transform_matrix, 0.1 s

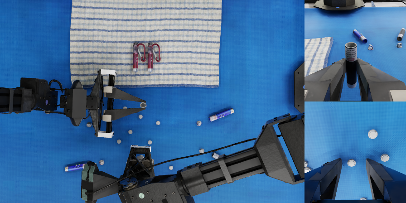R -197 8 12, 2 -2 -100, 100 -6 2, 27. L -31 5 68, -7 -100 -1, -100 7 0, 10. Camera -20 -14 860, 0 -1 -100, -2 -100 1
right matrix: 0.063 0.998 0.018 -0.197 0.998 -0.063 -0.020 0.008 -0.019 0.019 -1.000 0.012; gripper: 0.027
left matrix: -0.002 -0.998 -0.065 -0.031 -0.011 0.065 -0.998 0.005 1.000 -0.001 -0.011 0.068; gripper: 0.010

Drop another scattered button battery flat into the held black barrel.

right matrix: 0.062 0.998 0.010 -0.200 0.998 -0.062 -0.018 0.008 -0.017 0.011 -1.000 0.013; gripper: 0.028
left matrix: -0.002 -0.998 -0.066 -0.031 -0.011 0.066 -0.998 0.005 1.000 -0.001 -0.011 0.068; gripper: 0.000
